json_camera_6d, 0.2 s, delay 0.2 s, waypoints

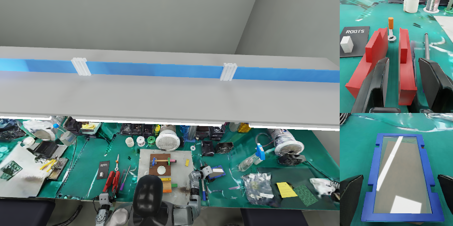R 314 447 1016, 87 8 48, 27 73 -62, 81. L -382 497 903, 0 -57 82, 100 1 1, 33. Camera 1090, 2 -64 -76
{"right": {"position": [0.314, 0.447, 1.016], "rotation": [0.400, -0.675, -0.621, 0.274, 0.734, -0.621], "gripper": 0.081}, "left": {"position": [-0.382, 0.497, 0.903], "rotation": [0.009, -0.821, -0.571, 1.000, 0.007, 0.006], "gripper": 0.033}}

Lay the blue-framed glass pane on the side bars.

{"right": {"position": [0.322, 0.447, 1.018], "rotation": [0.397, -0.668, -0.630, 0.274, 0.741, -0.613], "gripper": 0.081}, "left": {"position": [-0.382, 0.497, 0.903], "rotation": [0.001, -0.822, -0.570, 1.000, -0.004, 0.007], "gripper": 0.034}}
